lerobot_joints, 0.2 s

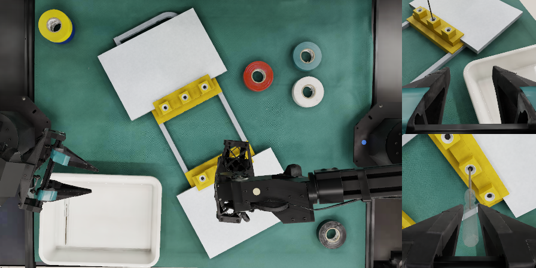R joints 8 14 -1 0 76 -166, -65 -49 163, 0 0 -100, -100 9 0, 9. L joints -16 -62 77 -14 7 16, -75 230 196, -28 -88 -37, -95 31 -1, 39. Camera 33 20 884, -2 -2 -100, 2 -100 2
{"right_j1.pos": 8.3, "right_j2.pos": 14.3, "right_j3.pos": -1.3, "right_j4.pos": 0.1, "right_j5.pos": 76.0, "right_j6.pos": -166.3, "right_grip.pos": 14, "left_j1.pos": -16.0, "left_j2.pos": -61.6, "left_j3.pos": 76.7, "left_j4.pos": -14.4, "left_j5.pos": 6.9, "left_j6.pos": 15.5, "left_grip.pos": 56}

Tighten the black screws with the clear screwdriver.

{"right_j1.pos": 8.2, "right_j2.pos": 14.9, "right_j3.pos": -2.1, "right_j4.pos": 0.0, "right_j5.pos": 76.2, "right_j6.pos": -155.6, "right_grip.pos": 0, "left_j1.pos": -16.0, "left_j2.pos": -61.6, "left_j3.pos": 76.7, "left_j4.pos": -14.7, "left_j5.pos": 7.0, "left_j6.pos": 15.9, "left_grip.pos": 57}
